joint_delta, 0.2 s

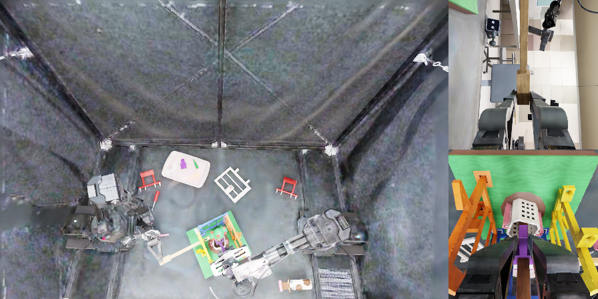R joints 25 18 -2 -24 74 -87, -99 -30 136, 34 18 -92, -46 89 0, 10. L joints 23 16 70 -94 87 -96, -137 218 128, -90 -43 -1, 0 -1 100, 16. Camera -197 -1 1249, 44 -2 -90, 2 -100 3

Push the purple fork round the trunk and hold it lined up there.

R500500500500500500490 L505502481501498489484
